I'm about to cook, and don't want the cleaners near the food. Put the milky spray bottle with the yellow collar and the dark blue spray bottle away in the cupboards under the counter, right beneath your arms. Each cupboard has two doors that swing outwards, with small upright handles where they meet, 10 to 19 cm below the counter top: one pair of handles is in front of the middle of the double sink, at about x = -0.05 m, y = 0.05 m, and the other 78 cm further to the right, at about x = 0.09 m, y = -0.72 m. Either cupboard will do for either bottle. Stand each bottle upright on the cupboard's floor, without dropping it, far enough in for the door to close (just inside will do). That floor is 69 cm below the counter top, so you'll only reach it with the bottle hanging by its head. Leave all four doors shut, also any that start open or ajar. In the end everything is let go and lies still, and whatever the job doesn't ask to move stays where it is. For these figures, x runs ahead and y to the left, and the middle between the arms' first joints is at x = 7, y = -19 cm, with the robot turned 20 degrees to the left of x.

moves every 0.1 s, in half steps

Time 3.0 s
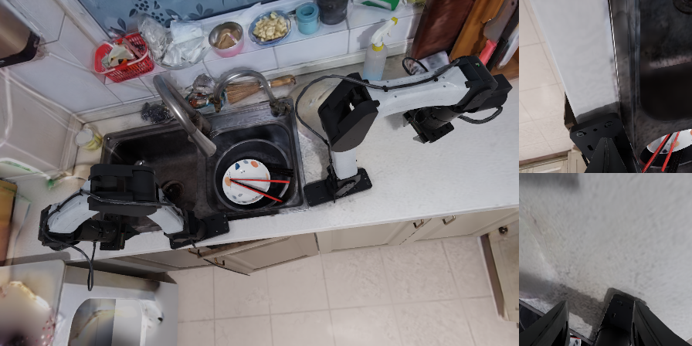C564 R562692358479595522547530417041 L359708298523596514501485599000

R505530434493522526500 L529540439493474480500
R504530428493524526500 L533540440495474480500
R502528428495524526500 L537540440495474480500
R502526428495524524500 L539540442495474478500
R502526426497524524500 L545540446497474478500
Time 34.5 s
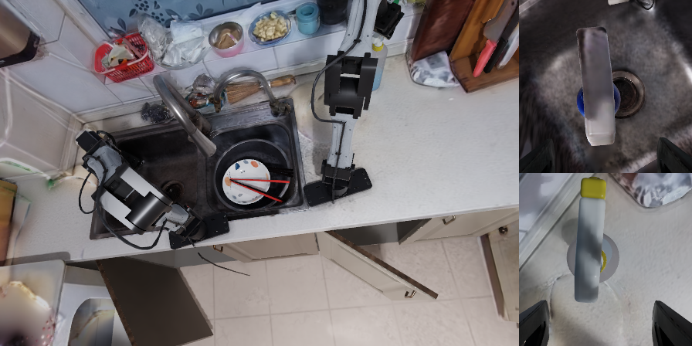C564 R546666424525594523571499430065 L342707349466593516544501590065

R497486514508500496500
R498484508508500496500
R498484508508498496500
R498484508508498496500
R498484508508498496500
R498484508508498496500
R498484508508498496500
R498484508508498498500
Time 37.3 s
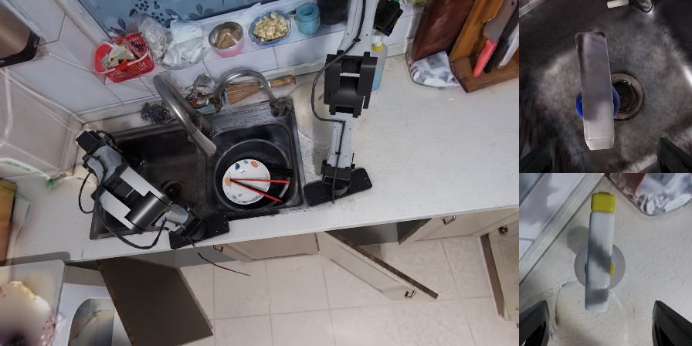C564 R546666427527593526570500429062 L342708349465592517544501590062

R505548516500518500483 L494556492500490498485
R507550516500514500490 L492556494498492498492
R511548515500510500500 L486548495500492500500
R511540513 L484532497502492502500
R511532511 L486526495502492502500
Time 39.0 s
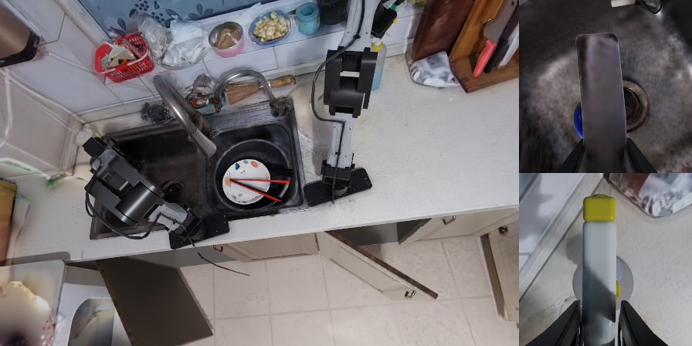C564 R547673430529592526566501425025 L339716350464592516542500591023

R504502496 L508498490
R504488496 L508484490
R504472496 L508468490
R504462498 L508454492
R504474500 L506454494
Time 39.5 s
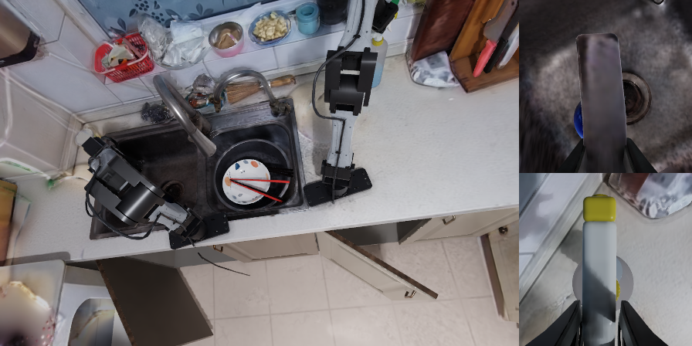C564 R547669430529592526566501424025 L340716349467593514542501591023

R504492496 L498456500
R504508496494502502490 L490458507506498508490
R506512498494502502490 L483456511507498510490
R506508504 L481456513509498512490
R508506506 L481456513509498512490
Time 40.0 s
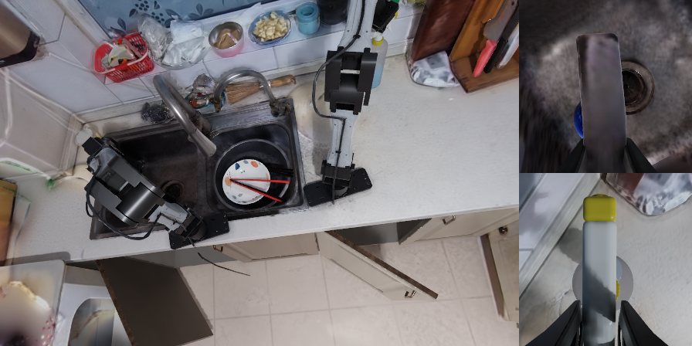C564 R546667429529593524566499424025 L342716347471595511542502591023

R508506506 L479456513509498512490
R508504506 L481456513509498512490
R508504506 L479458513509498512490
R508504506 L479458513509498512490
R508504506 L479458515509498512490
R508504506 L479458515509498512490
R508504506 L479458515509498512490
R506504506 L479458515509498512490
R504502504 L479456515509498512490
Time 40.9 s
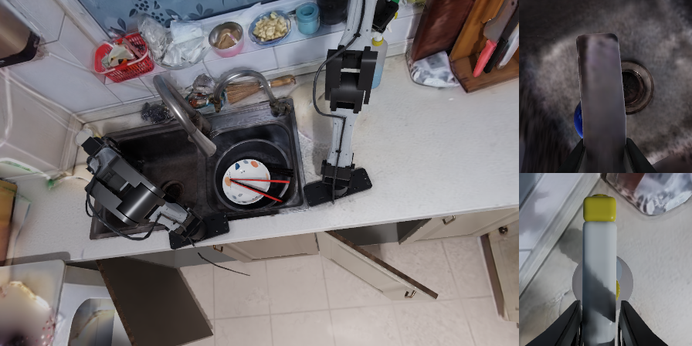C564 R547668430528593523565499424025 L342715347470595512542502591023

R504498502 L481460513509498512490
R504498502 L486472509505498510490
R504498502 L490484505504498506490
L492488504
L492488504
L492488504
L492488504
L492488504
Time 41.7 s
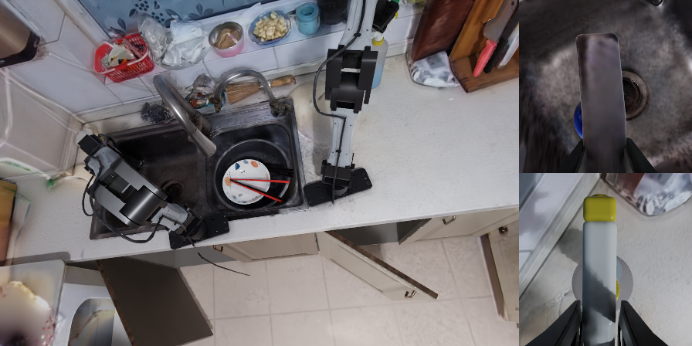C564 R547668430528593523565499424025 L341712348467593514541501591023

L492488504
L492490504
L492492504
L494494502
L496496502
L494496502
R505492490 L494482500
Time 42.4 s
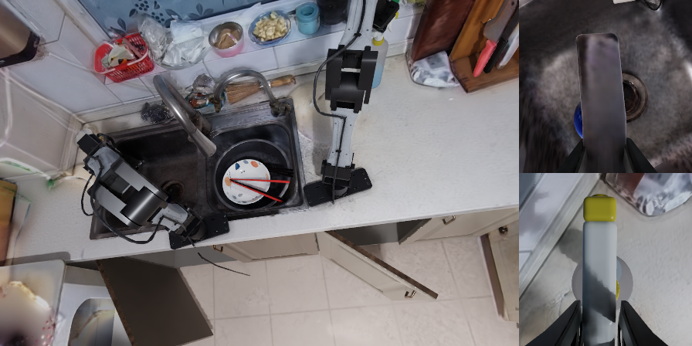C564 R547668430528593523565499424025 L340711349466593515541500591023

R511484479502504500490 L494468500500498502490
R522476455502506498490 L490442494500496500490
R530466431502508498490 L489424485502494500490
R528460417500506498490 L491422478500492498490
R525460407500504498490 L498426470500494496490
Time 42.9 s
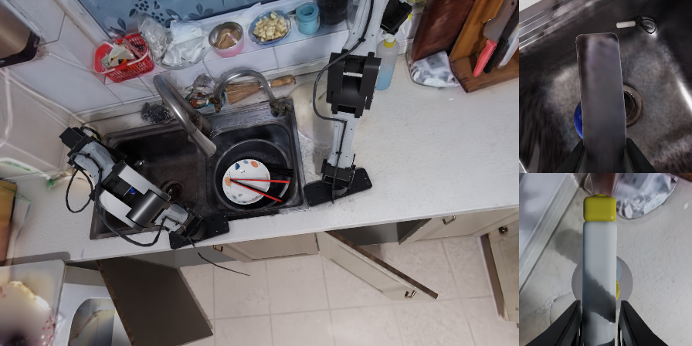C564 R554664423531592523559500419025 L336697348462591516537499593023

R523468403496502500490 L502432464498496492490
R523478401494500502490 L502434460497496490490
R512488423494498502490 L506452468496500492490
R510490424494498502490 L506454468496502492490
R512490423494498502490 L504456462496504492490
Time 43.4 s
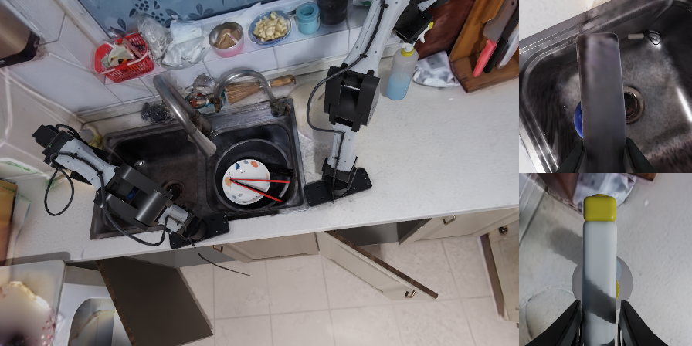C564 R562659408534592520554499416025 L334683341462591515531498595023

R516486415494498502490 L498444454496502494490
R514488425 L496456466498504496490
R510490424494496502490 L496460464498504496490
R510494424494496502490 L496464458496504494490
R514494417494498502490 L491456449496502494490
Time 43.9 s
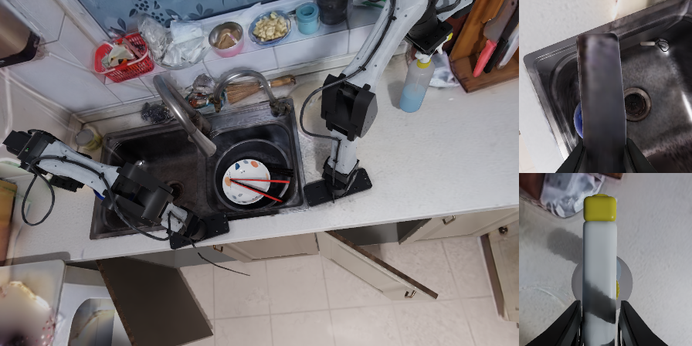C564 R569657394536592517550496413025 L331670331460591513526498596023

R508494428 L490470463496504494490
R506494430496496500490 L488478459496506494490
R506496428496494502490 L488484453496506492490
R512498421496496502490 L483476441496504494490
R507498434 L484480457496506496490
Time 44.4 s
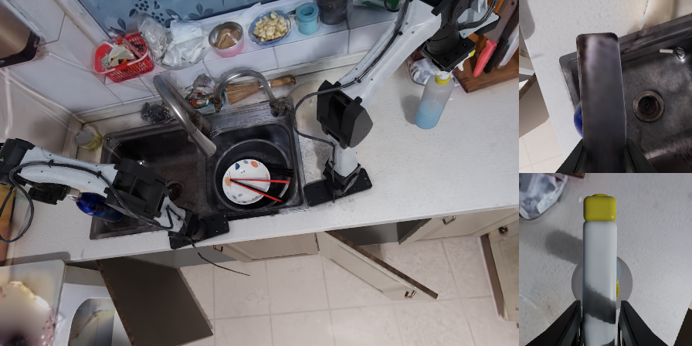C564 R575655380538592513545494411025 L328662320459591509521500598023

R503498436496494500490 L484484455496508496490
R503500434496494500490 L486490451496508496490
R508498424498496500490 L481490435496504496490
R505498438 L482494451496506496490
R503500442498494500490 L484498451496508498490
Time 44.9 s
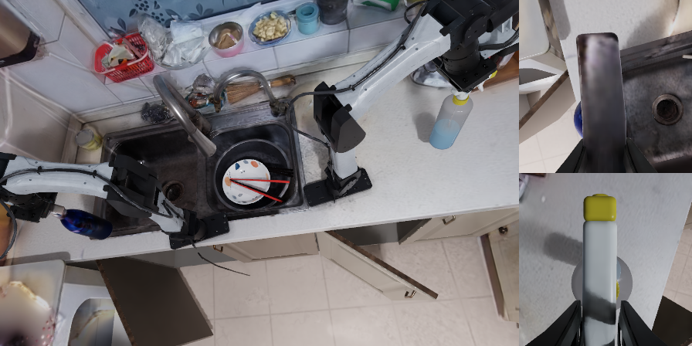C564 R581653364540591508539491408025 L325656306457590504516503599023

R503502440498494500490 L489504447496510498490
R508504430498496500490 L489506431496506498490
R505502444498494498490 L487506445496508498490
R505502448498492496490 L493512448498510500490
R507502446498492496490 L499520448498510500490
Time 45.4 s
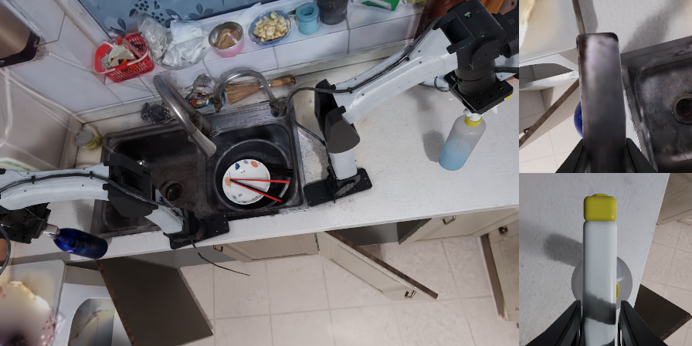C564 R584654350540592503535488407025 L325655293457590499513507599023

R511504434500496494490 L505526434498508500490
R509502448500494494490 L503528450498508500490
R509506450500494494490 L510536462500510502490
R511508450500492496490 L518544469500512506490
R515512439500494494490 L528554463500510508490
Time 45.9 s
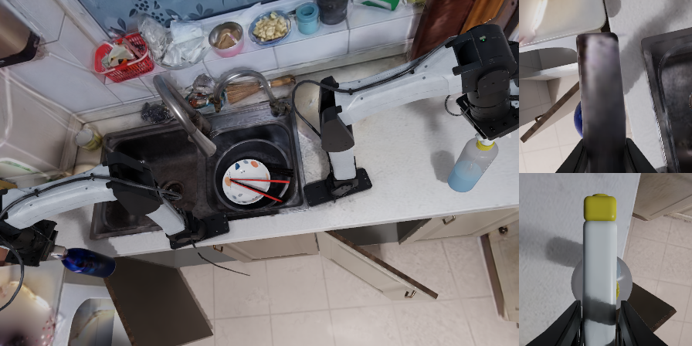C564 R587655333541591499529486405025 L331662280460591496510508599023

R512512453500494496490 L517542471500510508490
R516520455500492496490 L511548481500514508490
R520526455502490498490 L505558488501516510490
R525536443504492498490 L513576487502516508490
R522532453502494498490 L508558492502514508490
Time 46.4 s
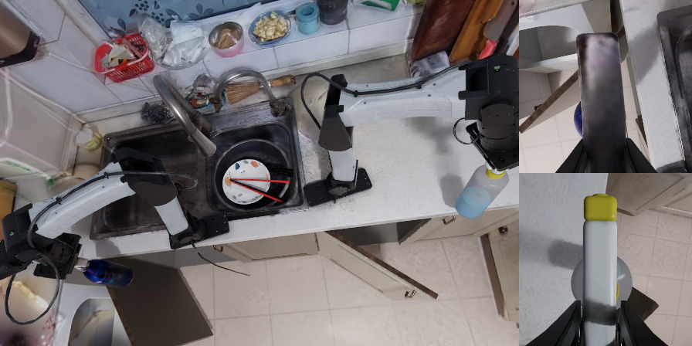C564 R589658318541591495524484404025 L340673274461592496509509599023

R524538459502492498490 L502558494502514508490
R526542459504492498490 L498564494503516510490
R529552449506492498490 L504580494506516508490
R526546459504494498490 L502566498506516506490
R526552465504492498490 L498566500506518504490
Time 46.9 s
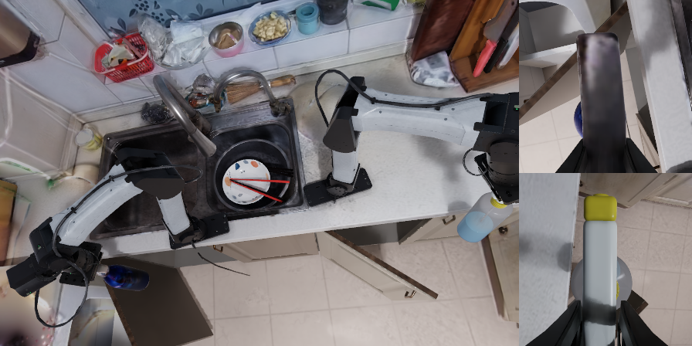C564 R592665306539592493521484404025 L344685272462593497511507599023

R526556469506492496490 L494568500506520506490
R526566463508492496490 L500584498508522506490
R522556469506494498490 L500570502508520504490
R523560475506492498490 L498572502510520505490
R525564479508492496490 L494578500512524505490
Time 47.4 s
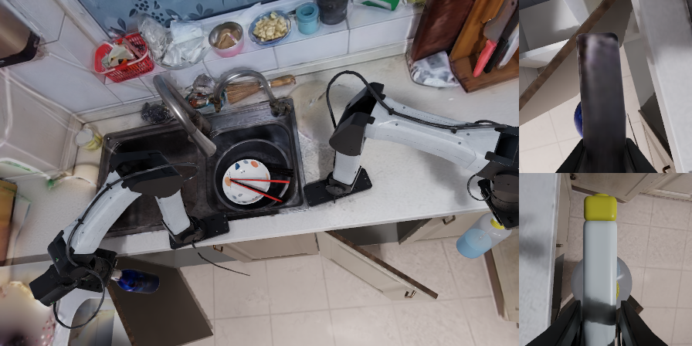C564 R594676297537593493520485403025 L347697270463593500517506598023

R523578477510492499490 L496594498516524503490
R519566483510494499490 L498580504516522501490
R519570485508494498490 L498578508516524503490
R519570489508494496490 L498580508516524505490
R519582487510494497490 L504594506518526505490
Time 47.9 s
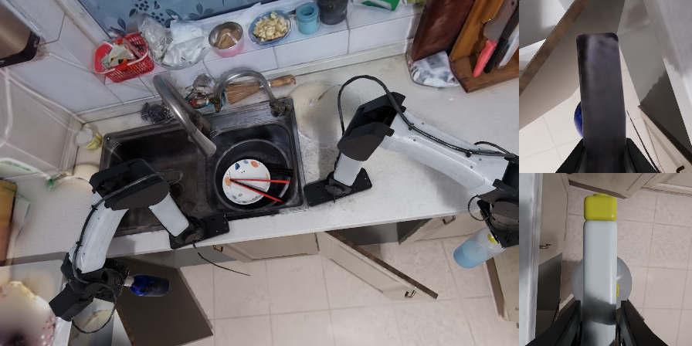C564 R597690291535594495519488402025 L349713266467594508525501597023

R514570493510494499490 L505580512516522503490
R514574497510494499490 L507580514516524505490
R514576499510494497490 L505580514516524507490
R514588497512494497490 L509594512518526505490
R510574501512494499490 L511580523518522503490
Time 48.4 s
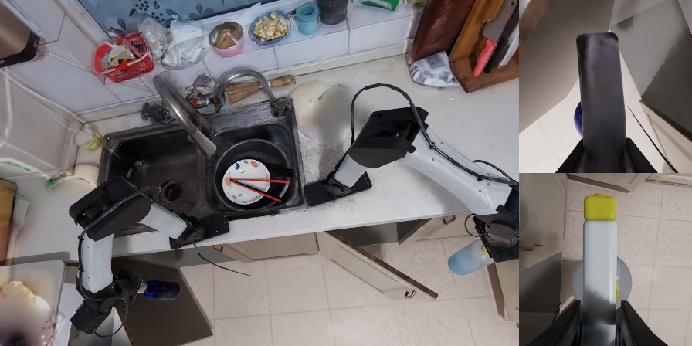C564 R598705286532595497517491402025 L351728262470594514534497594023

R508576504512496499490 L515578527518524505490
R508576508510496497490 L517578527516524507490
R508590506512496497490 L521592525518524505490
R505578510512496499490 L518578533518520505490
R503580510512496499490 L522578539518522505490
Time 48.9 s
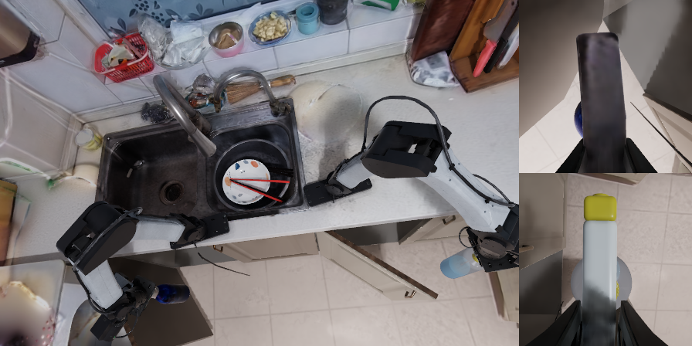C564 R599720283530595499516494401025 L354742259472594518543496590023

R505578512512496497490 L524578539518522505490
R505588512512498497490 L528592539518524505490
R501576516512496499490 L526576545520520505490
R497580518512498499490 L525574551518522505490
R499580520512498499490 L525576553516522505490
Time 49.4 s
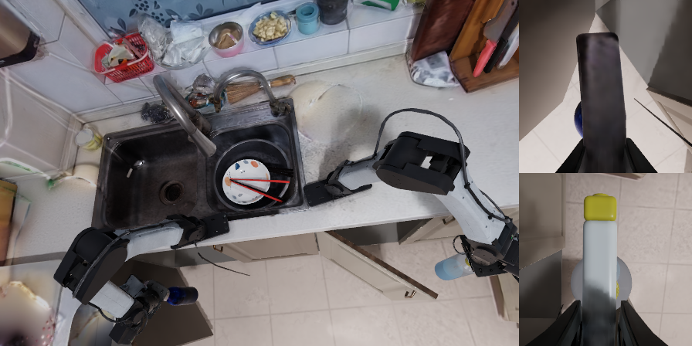C564 R600733282529596500515496401025 L357755258474594521551495586023

R499592518512500497490 L529590556518524505490
R495578520512500499490 L531574560520520503490
R491578524514500499490 L531574562518520503490
R493578522512500499490 L527574557516522503490
R493590522512500497490 L527588559514524503490
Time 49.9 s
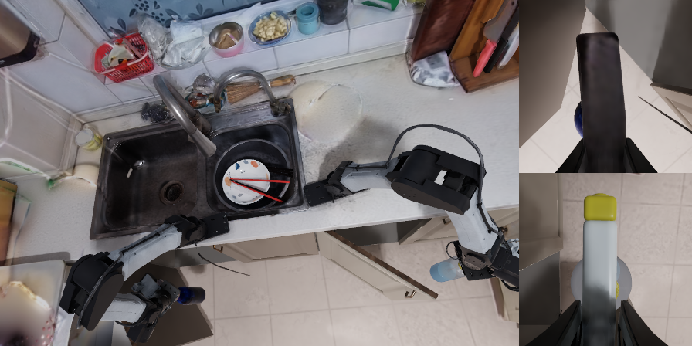C564 R600747281528596501514497401025 L360769259475594523560496580023

R489578525512500499490 L527570561516520501490
R483580529514500501490 L525570563516520501490
R484578529512500499490 L523572563514522501490
R485590527512502499490 L523586565514524501490
R483574529512500499490 L526568571516520499490
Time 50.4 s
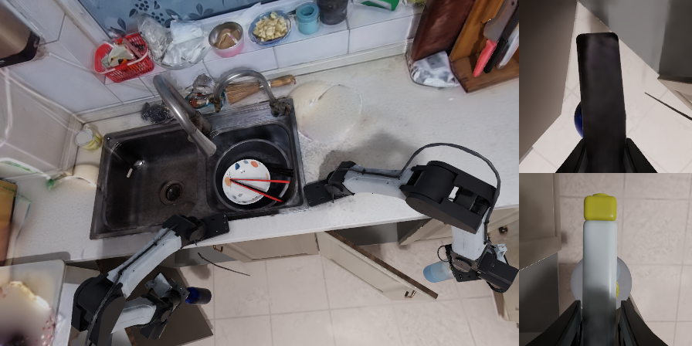C564 R600763281528596501512498401025 L361785260477594524568498573023

R476576533512500501490 L524566581516522499490
R474576533512500501490 L520568587516524499490
R472588531510502501490 L517582591516526499490
R470574533512500501490 L519564591518524497490
R466574532510500503490 L523558601518524497490
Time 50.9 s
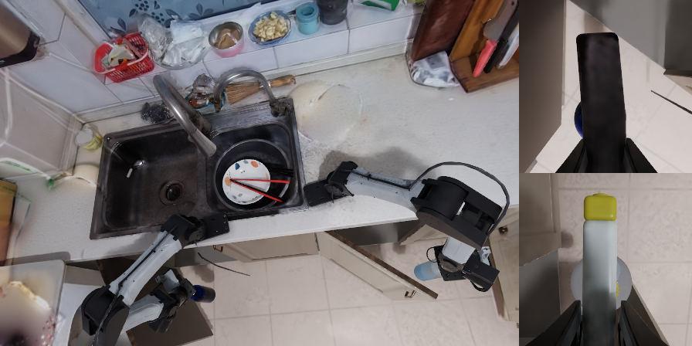C564 R596779282526596502510499401025 L361799263479595524576500565023

R464574532508500500490 L523558605516526497490
R462584532508500500490 L522570617516528497490
R462570534508500502490 L528554614518524495490
R456570536508500504490 L534546620520524495490
R456570534506500504490 L532544620520526497490
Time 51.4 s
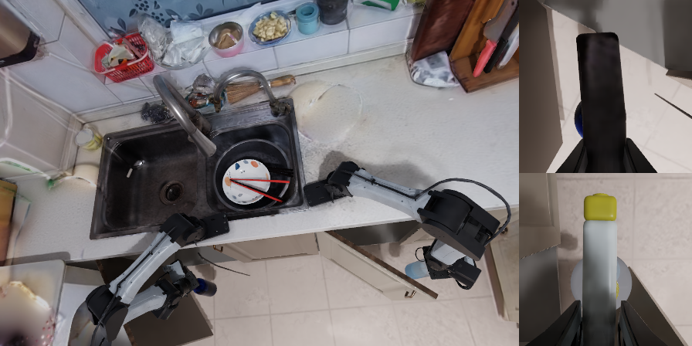C564 R592792284526597502509500400025 L359811272482595525584502554023

R450580532 L530552626520530499490
R452566532506500504490 L534540620520526497490
R448564533506500504490 L542536626524524495490
R452562532504498504490 L544536626526522495490
R448570533502496502490 L541544632528524497490
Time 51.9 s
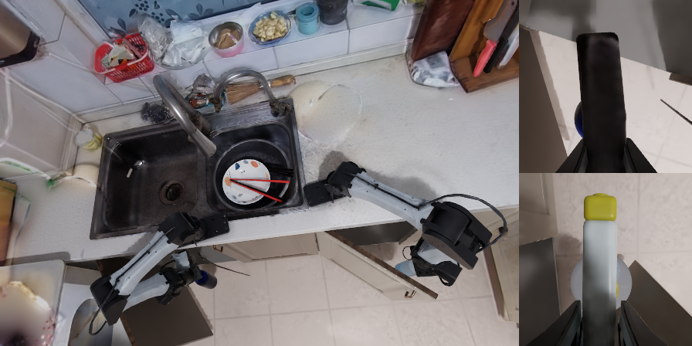C564 R585805287524597501507499400025 L358821282485595525592504540023

R450558534504496504490 L546530624530520496490
R442558541504494506490 L552526621534516494490
R442556541504492506490 L554526615534512494490
R438564545502490506490 L556532617534514494490
R442554543504490506490 L562520611532512492490
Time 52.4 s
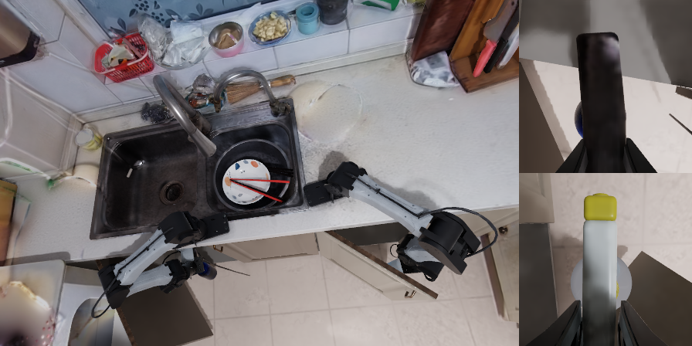C564 R576819290522597498508497400025 L356831293485594530596507526023

R435552549506486508490 L569514608535510488490
R433550553506484506490 L569512598533506488490
R429554556506480506490 L567516594533506488490
R435544555506482506490 L572508590531506488490
R431540565510474508490 L578508586531504486490
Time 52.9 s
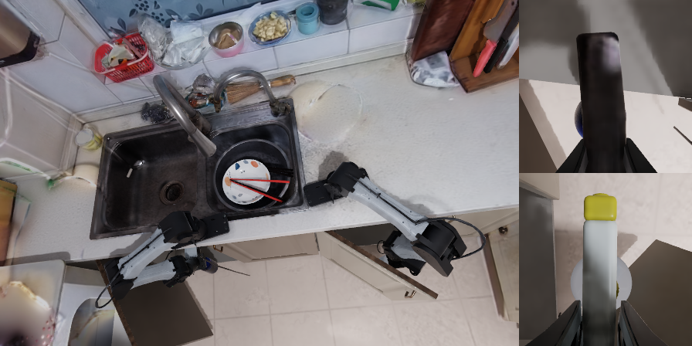C564 R567829296520598499515496401025 L356837298485593534597508521023

R432538573512466507490 L580510582531500486490
R434536573512464505490 L578512576529500485490
R438528583516456505490 L580510576529500483490
R443518591522448503490 L580506576529500483490
R453510594526442499490 L578498576529500483490
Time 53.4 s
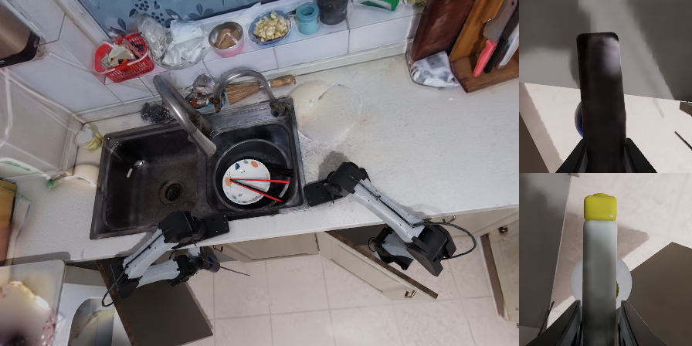C564 R560835301519598502536496407025 L357842299485593534597508521023

R457504596528438497490 L578492576529500483490
R457498598530438496490 L578486576529500483490
R455492602532438496490 L576486574529500483490
R449490604534438496490 L574486574529500483490
R447488605536438496490 L574486574529500483490
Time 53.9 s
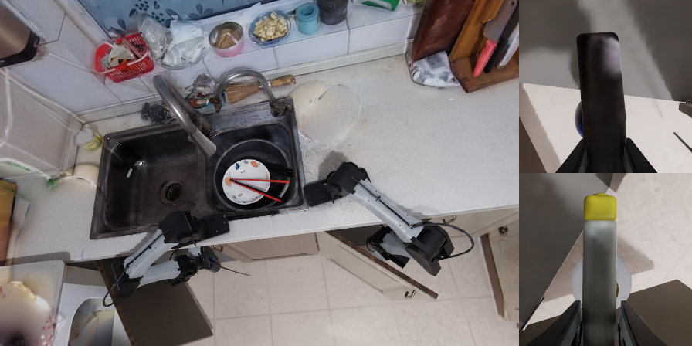C564 R560836308520597513562497422025 L358842300485593534597508521023

R440486607536438494490 L574486574529500483490
R436484611538438492490 L576484574529502483490
R432488611538444492490 L576484574529502483490
R432490609538450494490 L573484570527502485490
R439490599534462496490 L563484561525502487490
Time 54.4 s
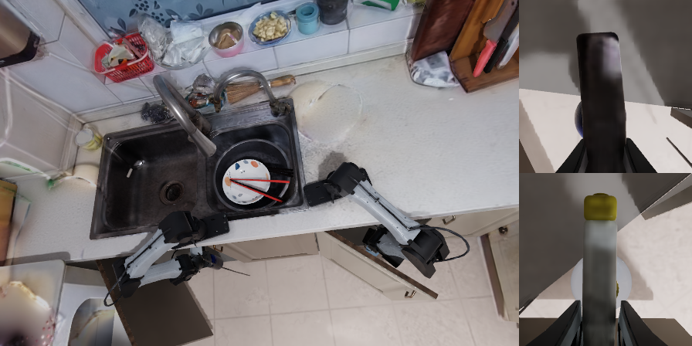C564 R555837315519594527586497448025 L360842302487592537597505522023

R447494589532474500490 L557484557523502489490
R454496580530486502490 L553484555521502489490
R456500572528492503490 L555484555521502489490
R456498572528496505490 L555484555521502489490
R456494572528496507490 L555484553521502489490
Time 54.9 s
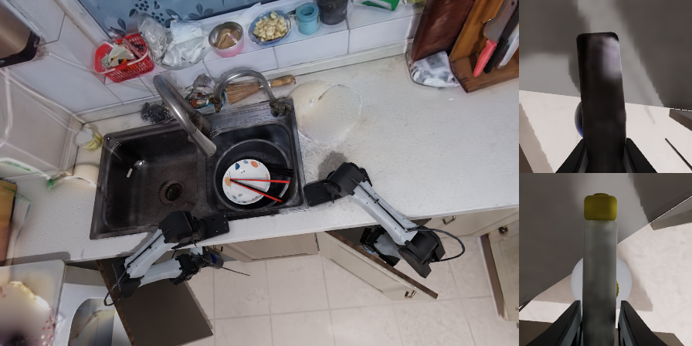C564 R553841318519594529589495455025 L360842302487592537597505522023

R456494574528496507490 L553486553521500489490
R456494574528498507490 L553486553521500489490
R454496574528498507490 L553486553521502489490
R454490572528498507490 L553486553521502489490
R458486570528498507490 L553486553521502489490
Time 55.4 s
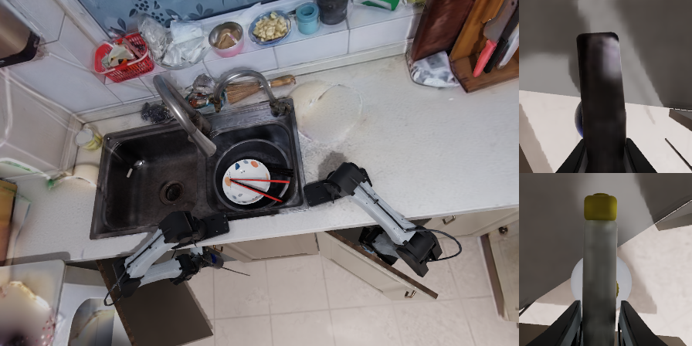C564 R552843319519594529589496455025 L360842302487592537597505522023

R463482566528498507490 L553486553521502489490
R465480566528498505490 L553486553521502489490
R463480566528498507490 L550486549519500489490
R461480568528498507490 L540488538516500491490
R460480570528498507490 L523492523510500495490
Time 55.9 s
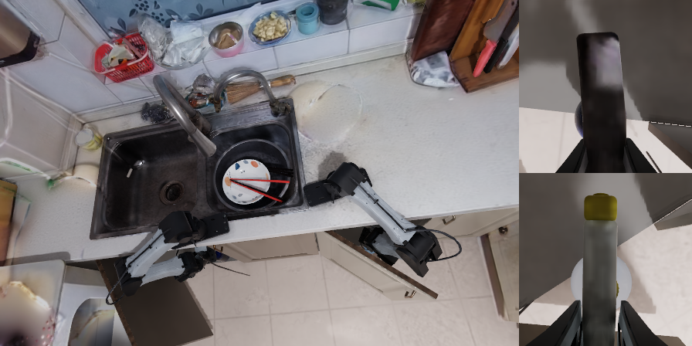C564 R552843318519594529589496455025 L367841308491589544598499522023

R461480568528498507490 L506496508
R461480568528498507490 L498496502
R461480568528498507490 L498496502
R461480568528498507490
R461480568528498507490 L498496502
R461480566526498507490
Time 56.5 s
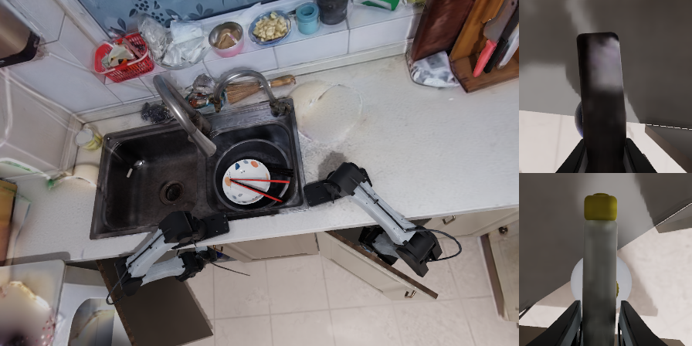C564 R552843319519593530589496455025 L367841308492589545598498522023

R461482562524498507490
R463482558524498507490
R465484556524498507490
R465484556524498507490
R465484556522498507490 L496500498
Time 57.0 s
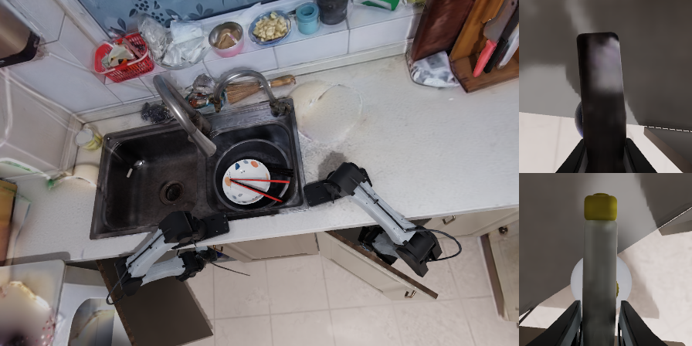C564 R552843320519593532589497455025 L367841309491589546598498522023

R467484554522498507490 L496500496
R467484554522498505490 L496500496
R467484552522500505490 L496500498
R467484552522500507490 L496500498
R467484554522500507490 L496500498
R467484554522500507490 L496500498
R467484554522500507490 L496500498
R467486554522500507490 L496500498
R465488554522500507490 L496500496
R465490554522500507490 L496500496
R465492554522500507490 L496500498
R469492553520500505490 L496500498
R472490549520500505490 L496500498
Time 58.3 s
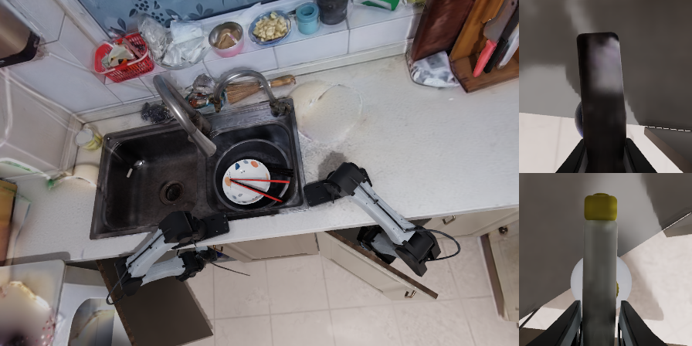C564 R550843321518593532590498456025 L367841309491589546598498521023

R474488547520500505490 L496500498
R476486545520500505490 L496500498
R476486545520500505490 L496500496
R476486547520500505490 L496500496
R476486547520500505490 L496500498
R476486547520500505490 L496500498
R476486545520500505490 L496500498
R476486545520500505490 L496500498
R476488543518500505490 L496500498
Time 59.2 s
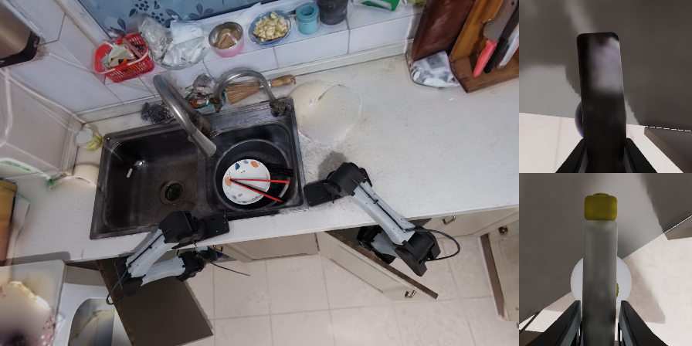C564 R550843322518592534590499456025 L367841309491589546598498521023

R476488541516500505490 L496500498
R476488539516500505490 L496500496
R476488539516500505490 L496500496
R476490539516500505490 L496500498
R476490539516500505490 L496500498
R474490539516500505490 L496500498
R476490537516500505490 L496500498
R476488537514500505490 L496500498
R478488535514498505490 L496500498
R478488535514498505490 L496500496
R478488535514500505490 L496500496
R478488535514500505490 L496500498
R478488535514500505490 L496500498
R478488535514500505490 L496500498
R476490535514500505490 L496500498
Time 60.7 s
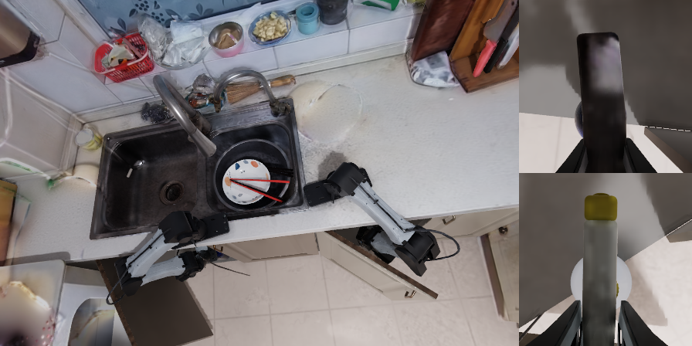C564 R550843323518592535590499455025 L367841309491589546598498521023

R478492533514500505490 L496500498
R481496527512500505490 L496500498
R485498521508498504490 L496500498
R489498517506498502490 L496500496
R491498514506498502490 L496500496
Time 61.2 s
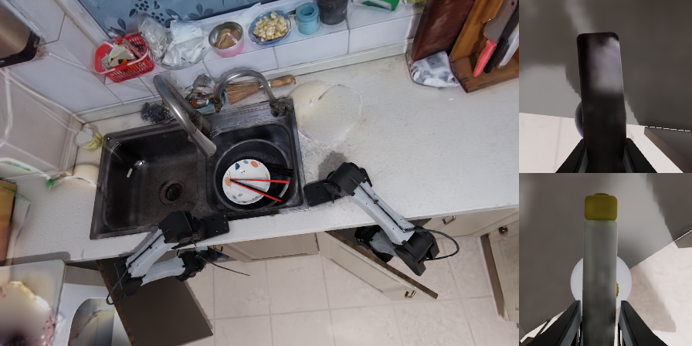C564 R548843325517591538589502455025 L367841309491589546598498521023

R491498514 L496500498
R491498514
R491498512 L496500498
R491498512 L496500496
R491498512 L496500498
R493498512 L496500498
R493498512 L496500498
R493498512 L496500498
R494498510 L496500498
R496498508 L496500498
R496498508 L496500496
R496498508 L496500496
R496498508 L496500498
R496498508 L496500498
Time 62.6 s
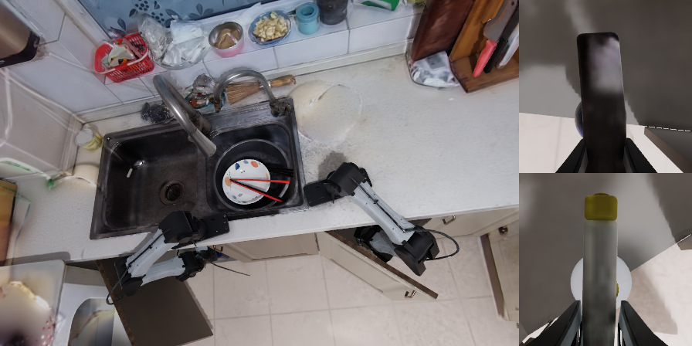C564 R548842326516591539590503456025 L367841309491589546598498521023

R496500508 L496500498
R496500506 L496500498
R498500504 L496500498
L496500498
L496500498
L496500498
L496500498
L496500498
L496500496
R500502500 L498502498
R498506502 L498506498
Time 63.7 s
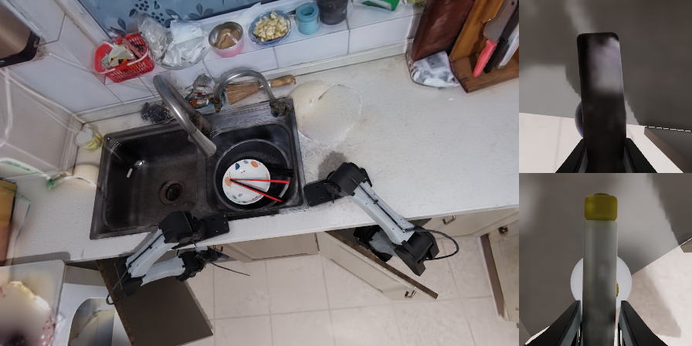C564 R547842327516590540590504456025 L367841309491589546598498521023

R496510504 L500510500
R496514504 L502516500
R494514506 L508520504
R496516504 L518522509
R498512502 L527522515
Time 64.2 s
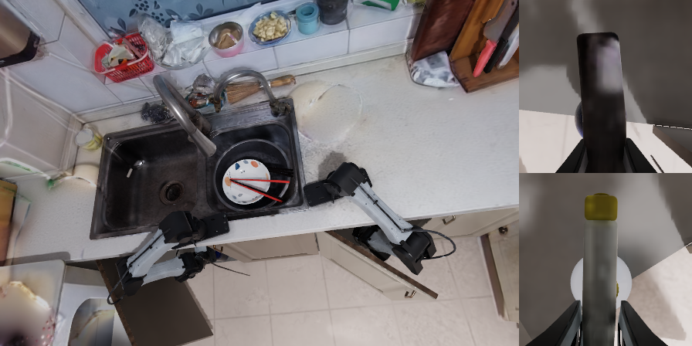C564 R546845328516590541590504456025 L365843308490589545598501521023

R498510500 L529522516
R500506500 L525518513
R500506498 L520516509
R500506498 L516512509
R500506498 L514510509
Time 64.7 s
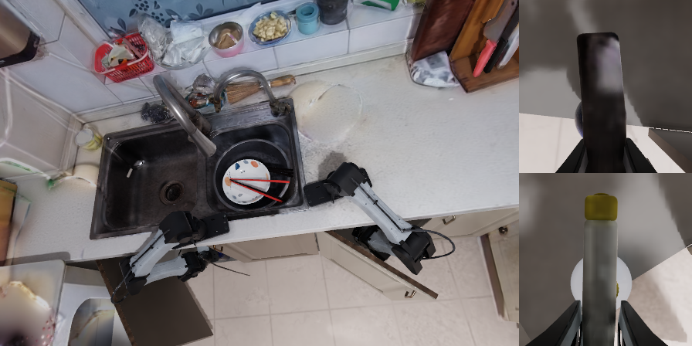C564 R546845328516590541590504456025 L367845309490589545598500521023

R500506498 L516508509
R500506498 L516506509
R500506498498500500538 L516506509500500496540
R500504498498500500538 L516506509500500496540
R498504496496500500531 L516506507500500496531
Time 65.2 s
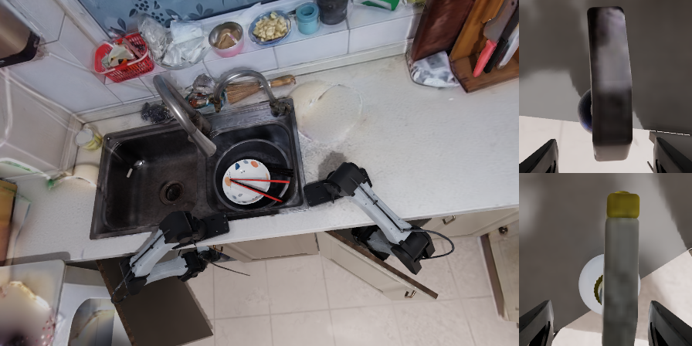C564 R546846329516589542590505456061 L367844310490588547598500522061

R500504492 L518510503
R503502490 L518510501
R503502490 L518510499496500496500
R503502488 L516512499494500496500
R503502488 L516512499494502496500
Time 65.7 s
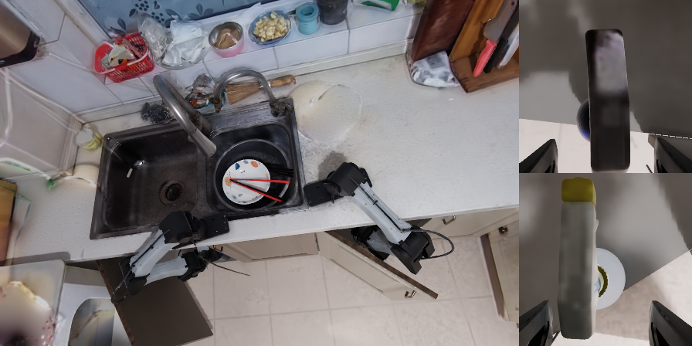C564 R545846330516589542590505456061 L367844310490587548598500522062

R503502488 L516512499494502496500
R507496486 L512506495494502496500
R509490484 L510498495494500496500
R513470479 L503480490494500496500
R519454473 L493464484494500498500
